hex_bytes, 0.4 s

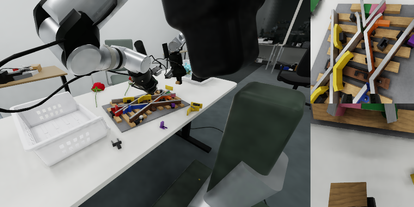R 176 363 981, 22 96 -16, -66 26 71, 9. L -40 303 716, 19 76 62, 76 29 -58, 20. Camera 447, 0 48 88, 100 0 0

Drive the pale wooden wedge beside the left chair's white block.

9257D37BA88A8AE8ADFFF8617DF7DF858833851C3E
